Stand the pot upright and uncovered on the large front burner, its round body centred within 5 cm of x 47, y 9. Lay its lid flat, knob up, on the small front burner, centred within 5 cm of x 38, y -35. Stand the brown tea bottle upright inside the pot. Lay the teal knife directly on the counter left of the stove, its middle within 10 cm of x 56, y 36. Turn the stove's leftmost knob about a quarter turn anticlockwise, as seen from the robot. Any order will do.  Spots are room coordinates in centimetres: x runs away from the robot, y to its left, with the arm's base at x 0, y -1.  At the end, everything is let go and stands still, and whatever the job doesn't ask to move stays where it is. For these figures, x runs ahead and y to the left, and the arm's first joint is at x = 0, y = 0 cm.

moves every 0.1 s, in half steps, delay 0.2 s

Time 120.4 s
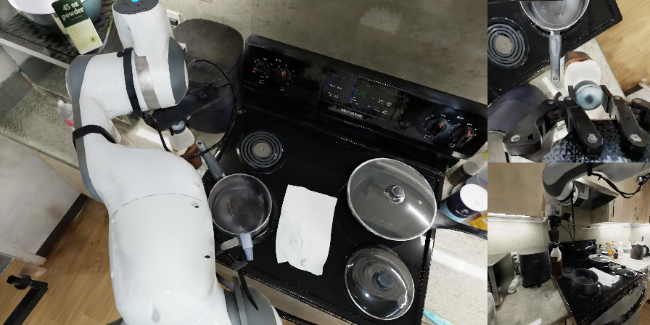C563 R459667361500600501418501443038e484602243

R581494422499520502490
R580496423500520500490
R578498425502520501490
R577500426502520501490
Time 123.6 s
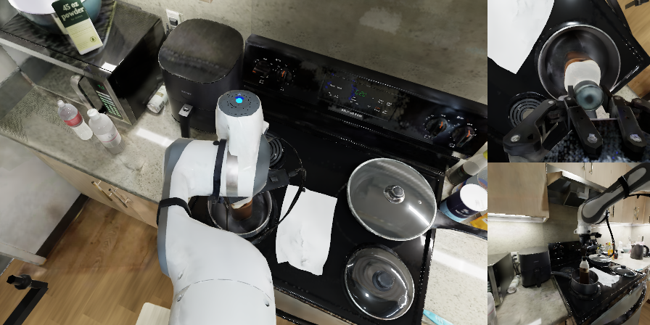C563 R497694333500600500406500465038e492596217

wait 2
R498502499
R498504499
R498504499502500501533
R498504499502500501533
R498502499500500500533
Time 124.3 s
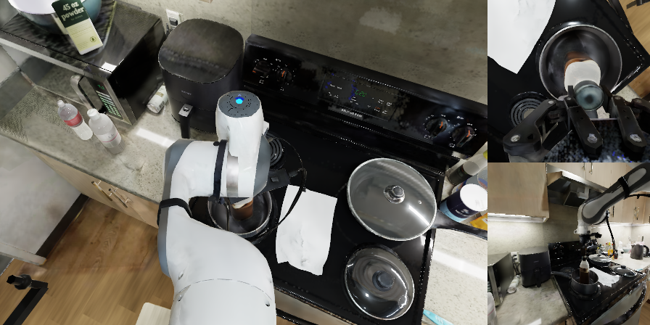C563 R497694333501600500406500465038e492596217

R498504496499500502525
R498506493497500500516
R498508493497500500508
R498508493
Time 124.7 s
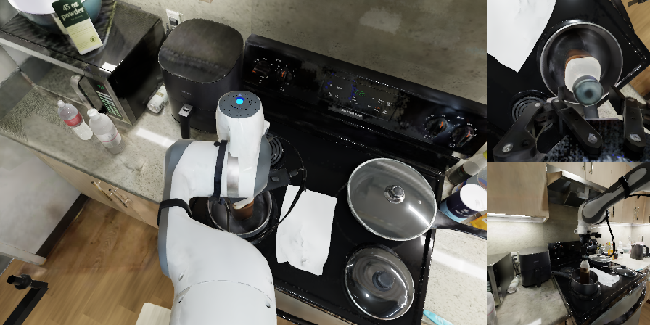C563 R498693334501600501406501465067e492596217

R498508493
R497506495
R498504496
R497502497
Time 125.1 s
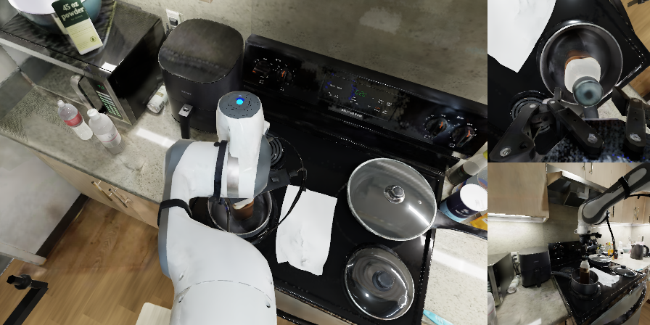C563 R498694333501600501406501465071e492596217

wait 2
R498480499500508500500
R500460500500516500500
R503436497501524498500
R507416495500530497500
R529420480500536497500
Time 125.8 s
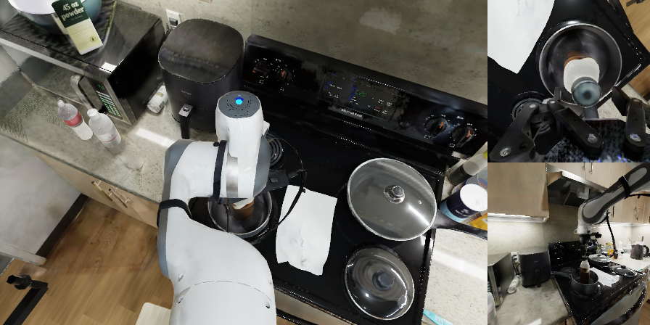C563 R497693333500600501405501468071e492596217

R554430470501542496500
R563448464501538496500
R576472459501540496500
R581494453501540496500
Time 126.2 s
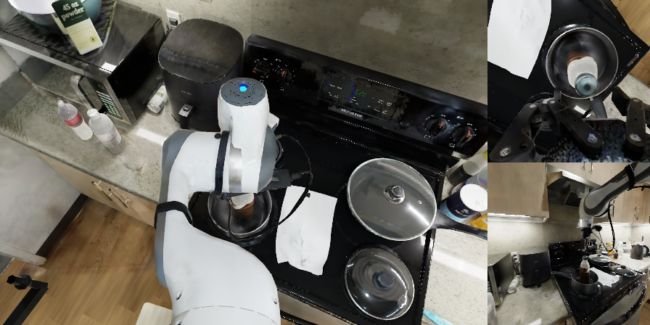C563 R501683332501600501401501483071e493596213

R581510450499538494500
R582518446499540494478
R580520447501540496478
R578520450504540495481
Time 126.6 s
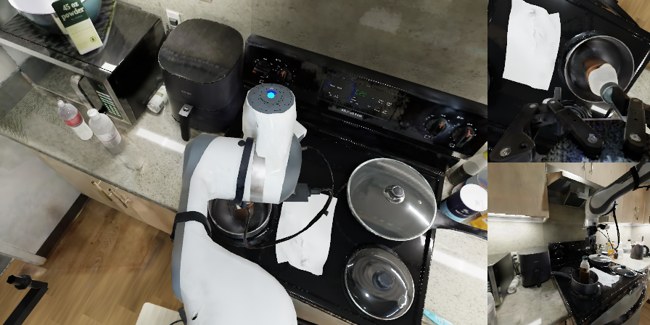C563 R513681326503600501400503501069e493596208

R581520453505540494491
R582520454508540494500
R580518457508538494500
R581518458508538494500
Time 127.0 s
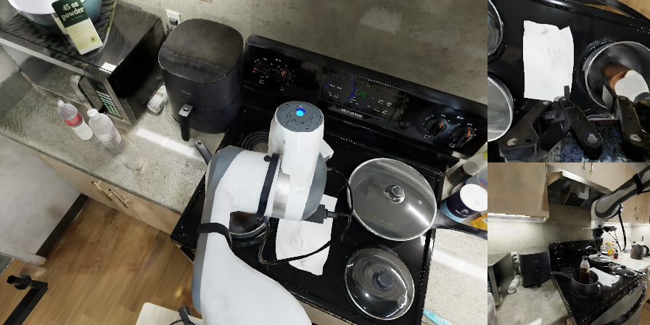C563 R526686318504600498402505522049e493597205

R583520457508540494500
R580518460506540492500
R581520458505540494500
R584520458506540492500
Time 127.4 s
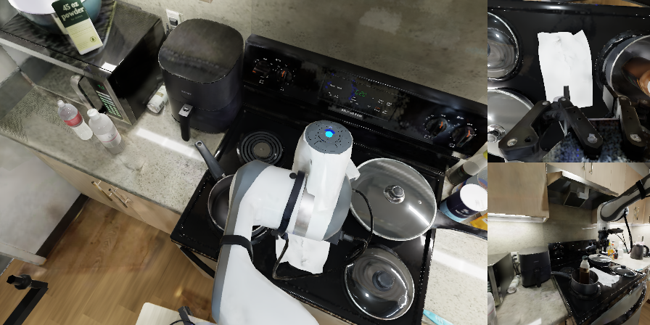C563 R538689311506600499408506539049e492597202

R583518460506538492500
R583520460506540492500
R586520460505540494500
R583520463505538494500
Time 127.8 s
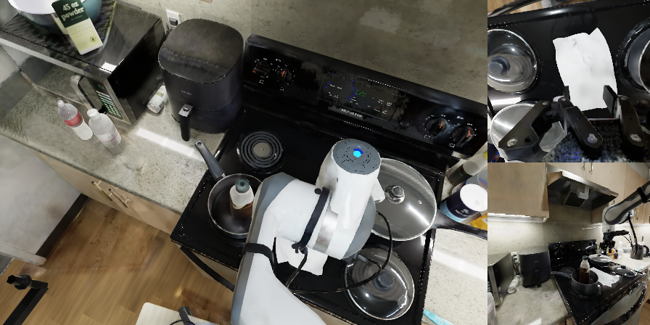C563 R549692305507600498416507553049e492597202

R586522462504540493500
R590526463504540493500
R589526465504540493500
R592528465504540493500
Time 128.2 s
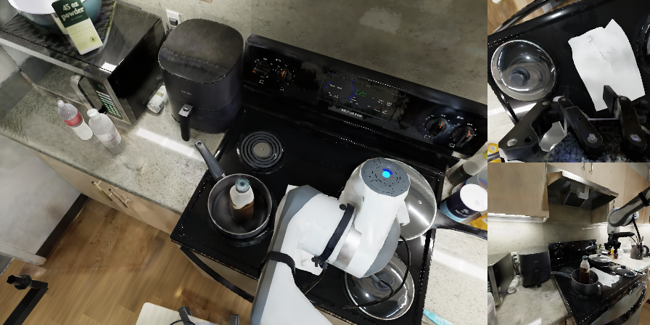C563 R561695298509600498428507569049e492597202

R593528463504540493500
R590526463501538493500
R593524463501540493500
R595524464501540493500
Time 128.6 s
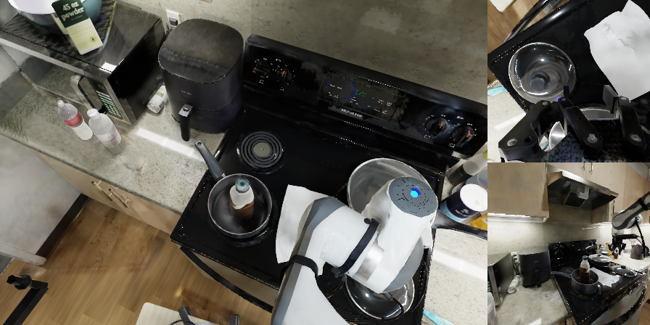C563 R572698292510600498441507580049e493597205

R597522468501540493500
R601522467501540493500
R602522465501540493500
R601522467501538493500
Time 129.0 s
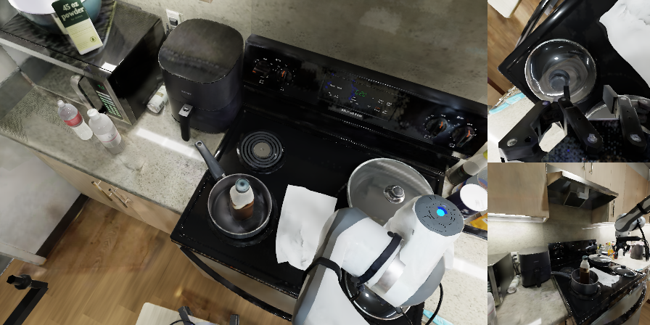C563 R583702285510599497456507590049e496596208

R602522465501540493500
R602524465501540493500
R599522468501540493500
R599524468502540494500
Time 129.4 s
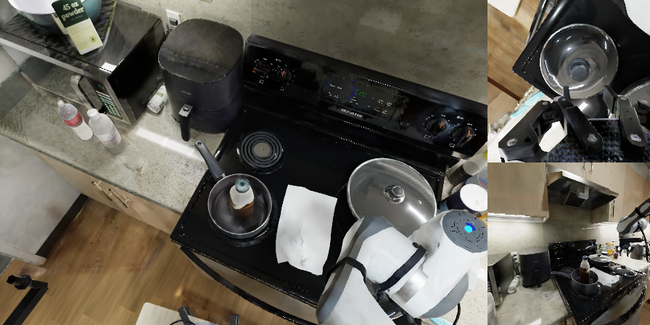C563 R595705279512599495473508596049e500597213

R601526469502542494500
R598526470504540495500
R601526469501540496500
R602526468501542496500
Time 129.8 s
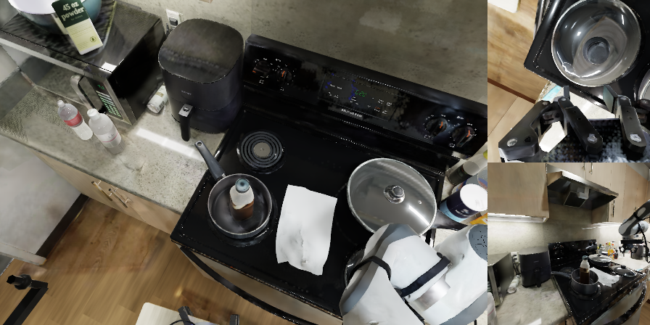C563 R607709272513599493491508599049e505597219

R601526469502540494500
R602528468502540494500
R603530466502542494500
R601530467502540494500
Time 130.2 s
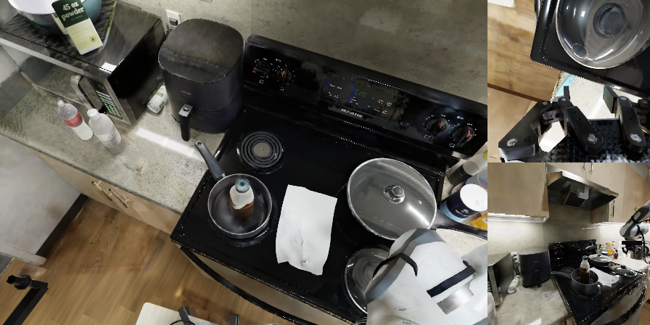C563 R619712266513599491510508599049e511600226

R601536467502540494500
R601542467502540494500
R598544467501540496500
R594556469501536496500
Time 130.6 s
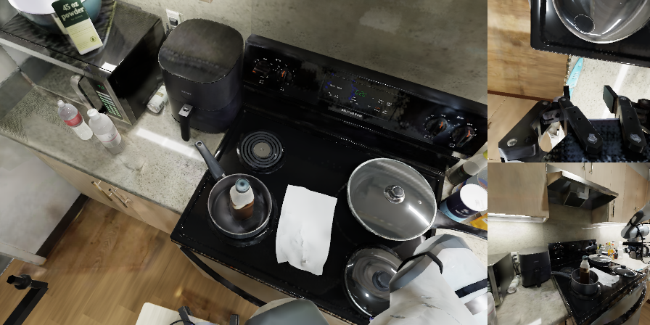C563 R632716259513599489530506595049e519604233

R590566471501532496500
R584572474501530496500
R575582476501522496500
R568588481503514497500
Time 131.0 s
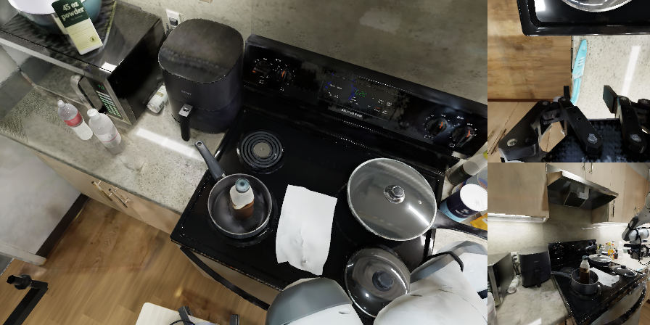C563 R641722254512599488543506590049e527609239

R558588486503508497500
R545568493
R537560497
R530552502
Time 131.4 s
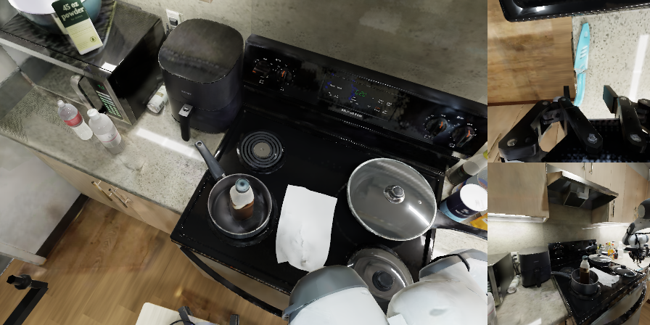C563 R648733250512598486549506587049e535616244

R524548502
R523544501
R520540501
R520536501
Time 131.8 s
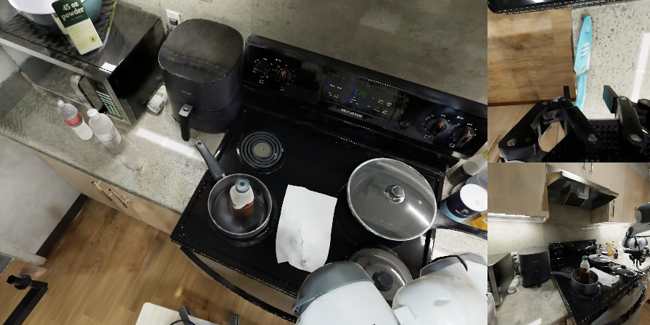C563 R650740249512598485550507587049e538620246

R519534503
R519532503
R519532503
R517530504
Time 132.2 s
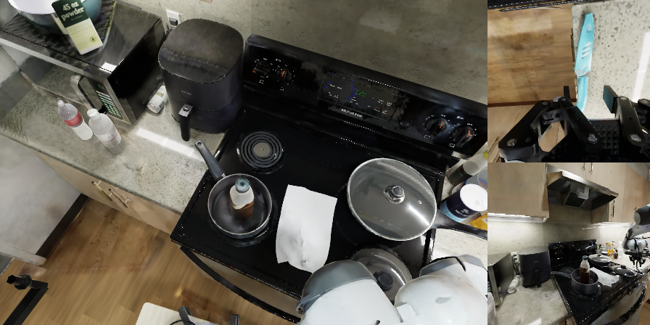C563 R651744249512598485550507587049e540622246

R516524503
R515520504
R515514504
R513512506
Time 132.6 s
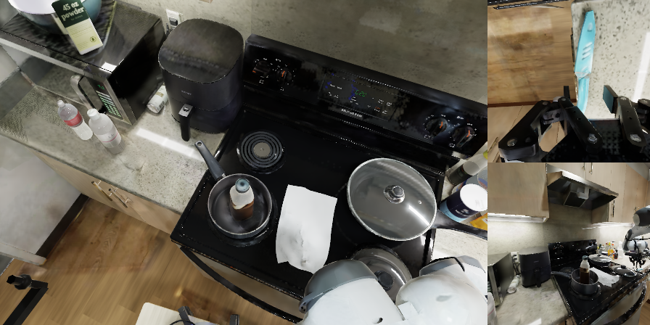C563 R652746248512598485550507587049e542623247

R513512506
R512514505
R512512502
R507510501
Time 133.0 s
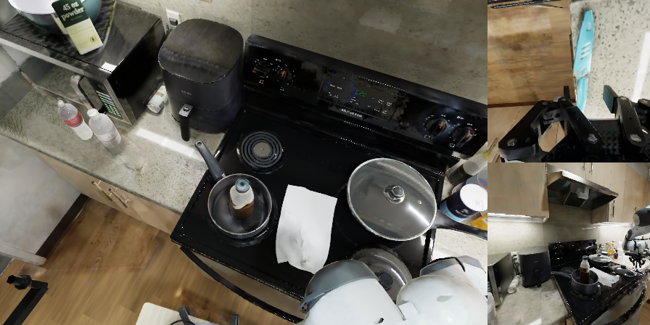C563 R652747249513598487550505587049e542623247

R504504501
hold
hold
hold
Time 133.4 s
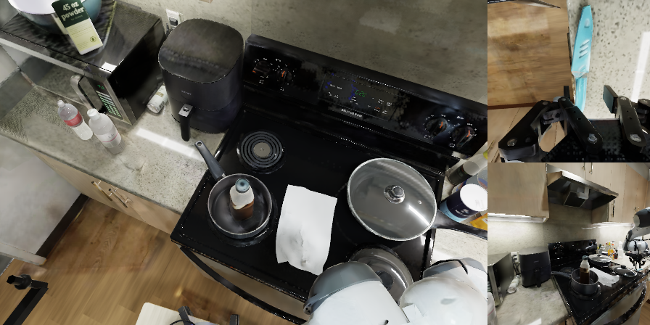C563 R653748249513598488550504587049e543624246

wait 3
R500504497
R503510497
R504512495
R505516494
R508518494
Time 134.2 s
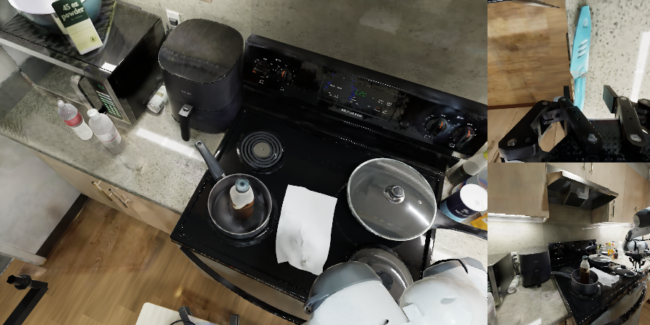C563 R653748249513598488550504587049e544625246

R509516495
R512518495
R514518496
R514516496
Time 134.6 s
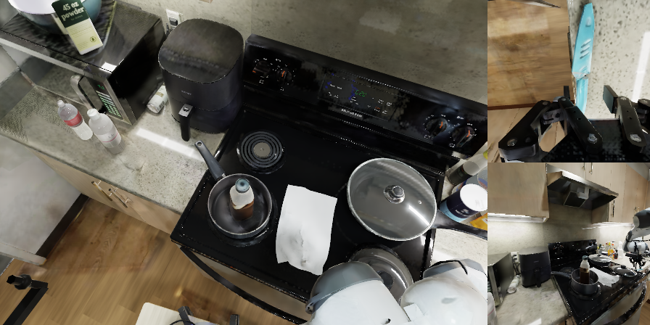C563 R654750248513598488550505587049e545626247

R513518497
R511520496
R510518498
R510520498
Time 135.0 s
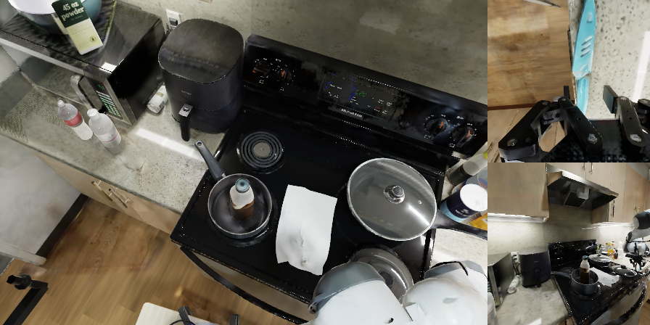C563 R655753247513598488550504587049e546627247

R510520498
R510518498
R508520499
R506520499
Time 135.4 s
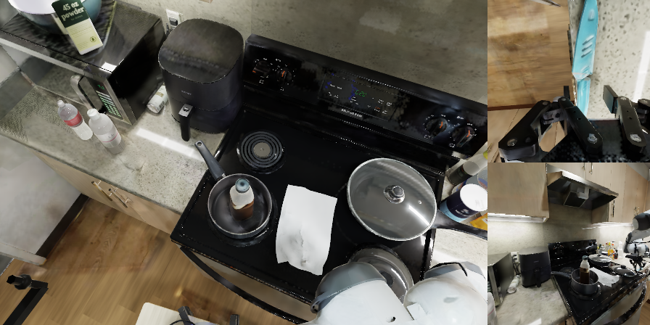C563 R655755247513598488550505587049e547629247

R506518499
R506520499
R506520499
R506518499
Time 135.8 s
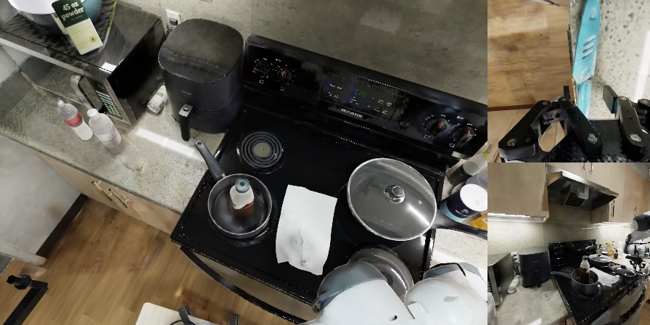C563 R656757247513598488550505587049e548630247

R506520499
R504524501
R503528500
R503526500
R500500500
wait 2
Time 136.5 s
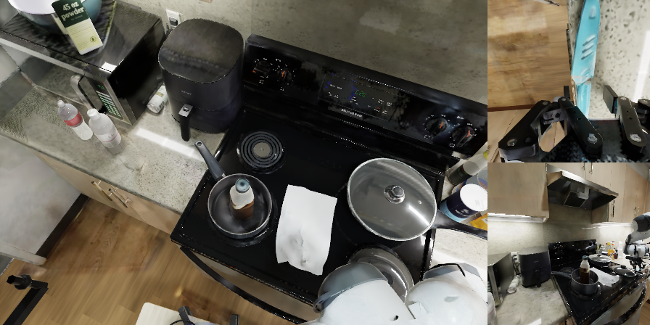C563 R656758247513598488550504587049e549631247

hold
R500500500500500500460
R500498500500500500460
R501486498500500500460
R500476497500500500464
R502446494499500502473
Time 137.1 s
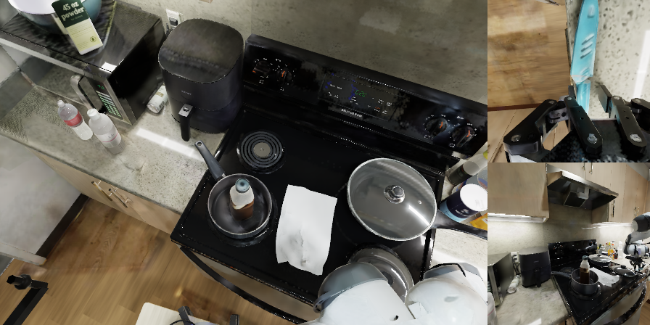C563 R657758247514598488550504587032e549631247

R504416493499500502482
R501388493500500503482
R492374494499500504482
R485370496
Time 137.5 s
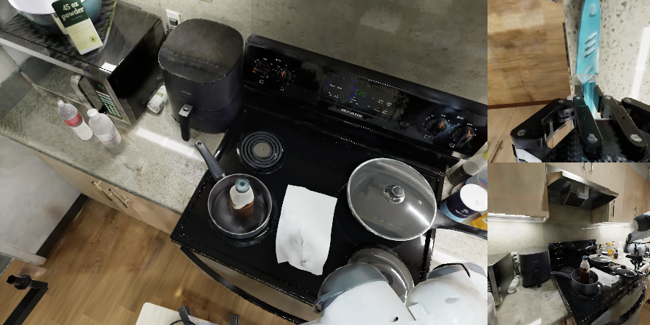C563 R659753247515598488550503587019e548629246

R480372496
R478408498
R477444496
R478474495
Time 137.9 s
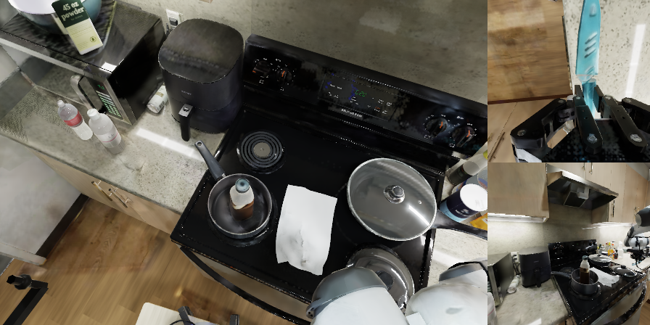C563 R661736247515598489550502587019e543623244

R480490493496502505490
R481494492496502505490
R481494492496502505490
R484492494
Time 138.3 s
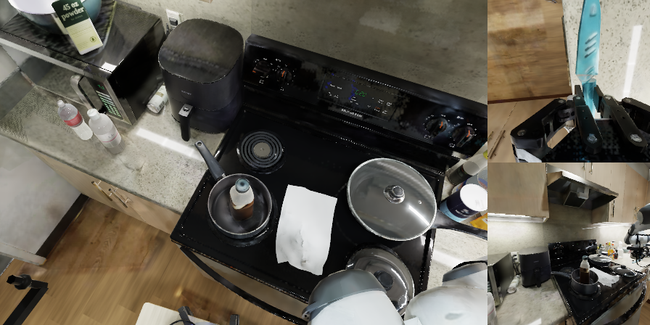C563 R660731247514598490549502587018e541621243

R487492497
R490492499
R493494499
R496496499
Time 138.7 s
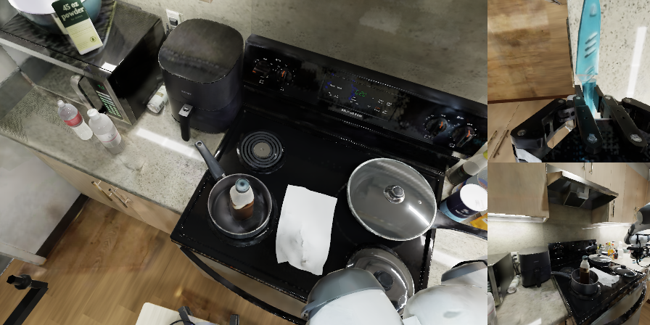C563 R659731246513598488550504587018e541620243

hold
hold
hold
hold
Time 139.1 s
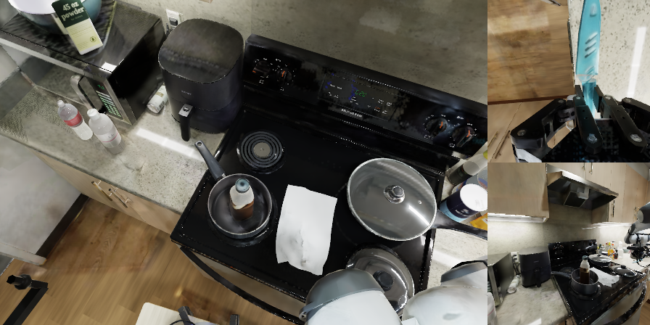C563 R658730246513598488550504586018e540619243

hold
R478488513500492500490
R454474524500486500490
R434462536500482500490
R420452540501478498490
R414450540503478497490
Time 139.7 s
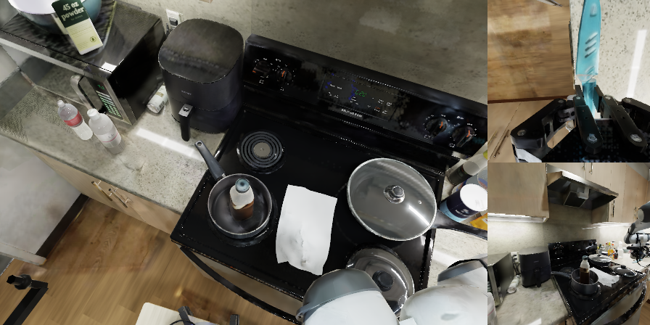C563 R655729248512598488547505588018e538617242

R414450538504478498490
R415452536504478498490
R418452536504478495490
R418454536504478495490
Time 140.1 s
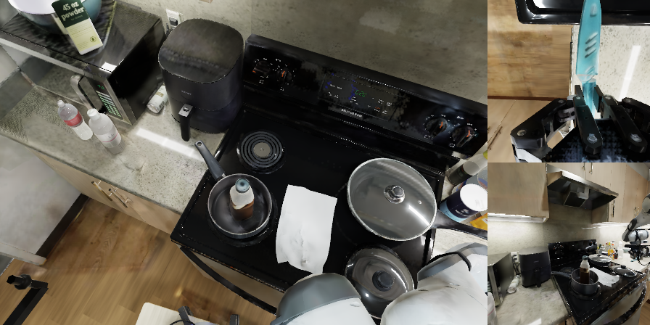C563 R643722254512599488538506592018e528610239

R420452537504478495490
R421452538505478497490
R421450538505478497490
R421450538505480497490
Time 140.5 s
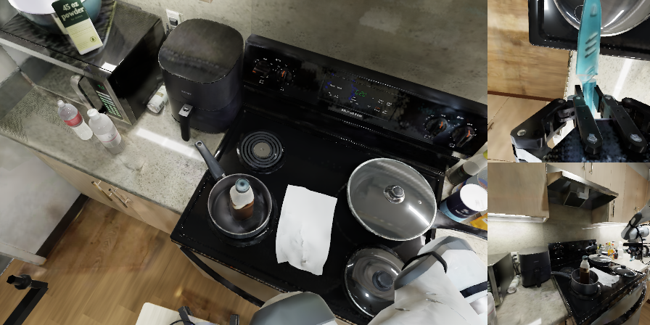C563 R631716260514599489527507596018e518603233

R418448539504480498490
R418448539503480500490
R418448539503480500490
R418448539503480500490
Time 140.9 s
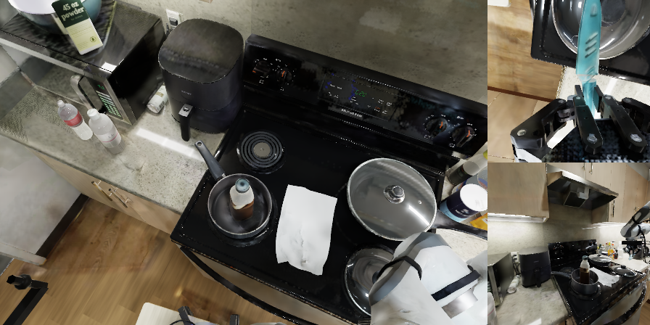C563 R617709266515599492515506599018e509599223

R418448539504480498490
R418450539504480498490
R418450539504480498490
R420450537503480500490
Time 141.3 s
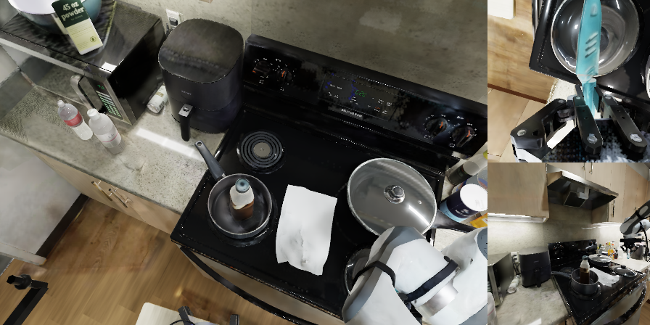C563 R607704272515599494505506600018e502597216

R420452537503480500490
R421452538501480498490
R421454538501480498490
R421456538501480498490
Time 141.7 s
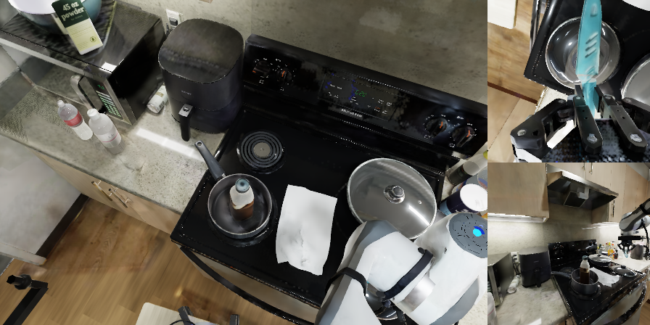C563 R592697278515599496493505600018e495597207

R421456538503480500490
R421458538504480498490
R421458538504480498490
R420460540503480500490
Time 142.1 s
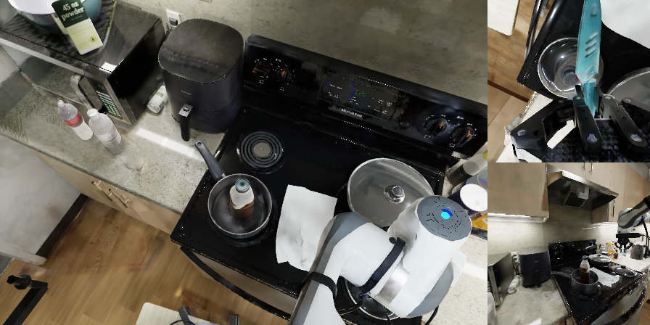C563 R579692284516599497482505598018e490597200

R420460540503480500490
R417462543503480500490
R416464545504480501490
R415466546503480503490
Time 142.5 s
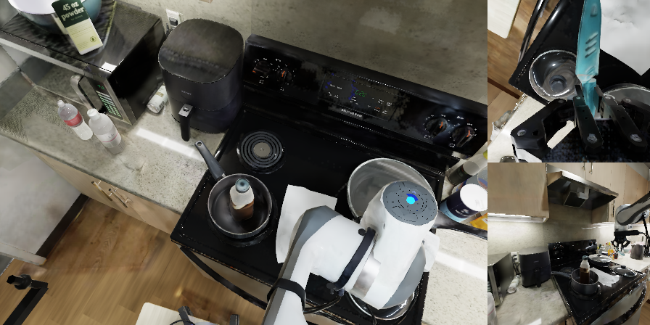C563 R569688289517599499472506596018e487598195

R413466548505480504490
R412468546505480504490
R412468546505480504490
R411470548502480504490
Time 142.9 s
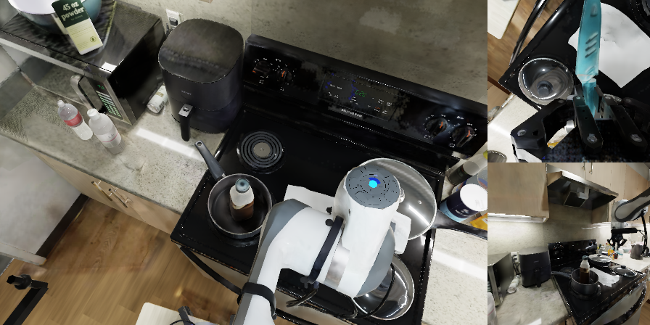C563 R556685294517598500462506592018e485599191

R411470548502480504490
R409472549503480505490
R411472551503480505490
R411470551503480505490
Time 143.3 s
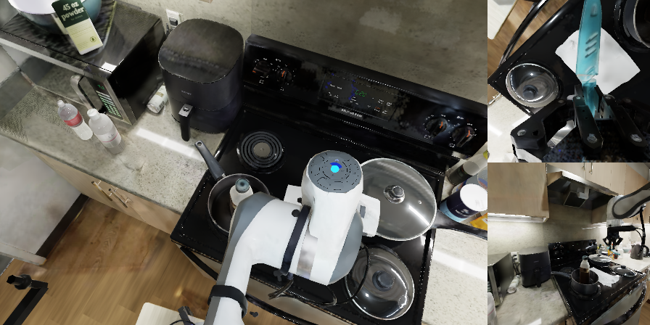C563 R543682300517599502453507588018e485600189

R411470551502480504490
R410470552502480504490
R410470555502480504490
R409470557502480507490
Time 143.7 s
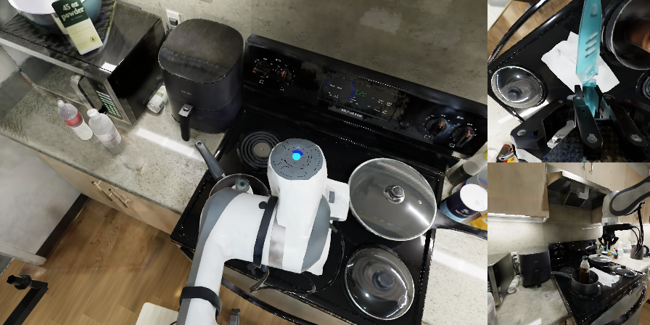C563 R530680305517599504443506582018e485601188

R407472558502480507490
R408476561501480506490
R409478562501478506490
R407484565498478506490
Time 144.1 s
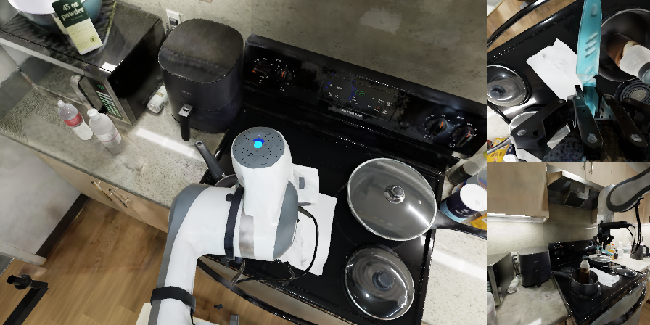C563 R515677311516598507434505575018e485600188

R407486568498478506490
R406488570496478507490
R406492572496478507490
R405494574496478507490
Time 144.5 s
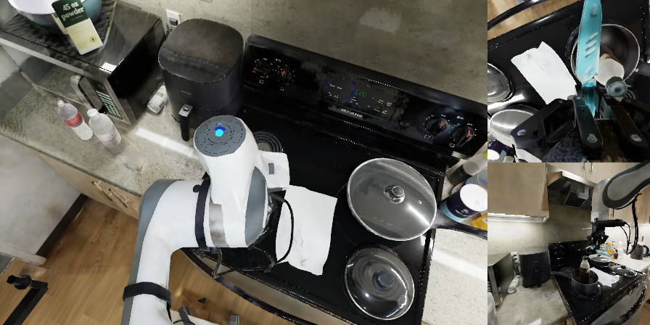C563 R503676316516598509427505568018e486600190

R405498574496478507490
R405502577499476507490
R403504578499472507490
R404506581499470507490
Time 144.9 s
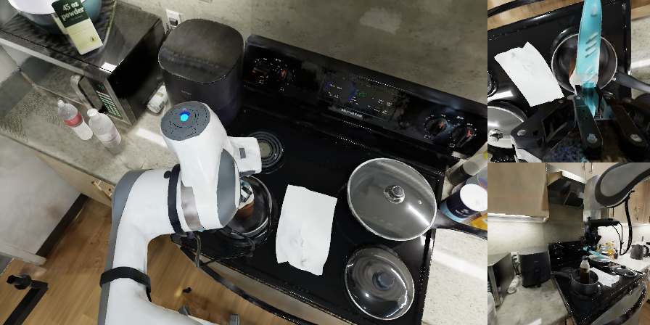C563 R491676322515598509421506561018e487598196

R404512587501468508490
R405516590501466508490
R405520590502464510490
R403526591502464510490
